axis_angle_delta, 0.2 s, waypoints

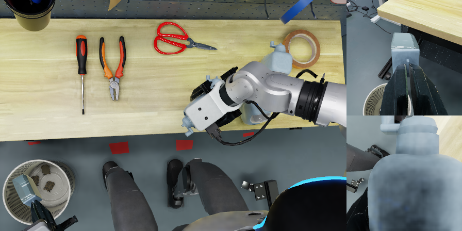R 231 7 152, -21 27 -94, 81 59 -1, 60. L 27 354 42, 76 49 -43, 55 -84 3, 3. Camera 148 202 876, 10 -18 -98, 0 -98 18

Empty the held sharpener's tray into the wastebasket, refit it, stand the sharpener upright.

right position: 0.0 0.0 0.0; rotation: -0.62 -0.72 -0.31 0.1; gripper: 1.9
left position: 0.1 -0.4 0.1; rotation: 0.76 0.47 -0.46 33.6; gripper: 0.0
